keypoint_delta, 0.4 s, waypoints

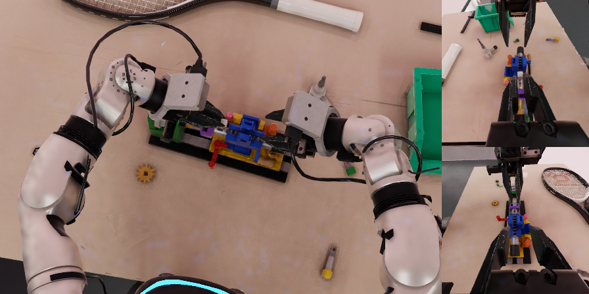R 75 809 264, -81 52 26, 29 -2 96, 32. L -3 810 277, 84 52 -17, -22 4 -97, 8. Camera 936, 0 96 28, 100 0 0

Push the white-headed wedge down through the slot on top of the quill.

R500500500499500496501500504 L493499502501501511497502496
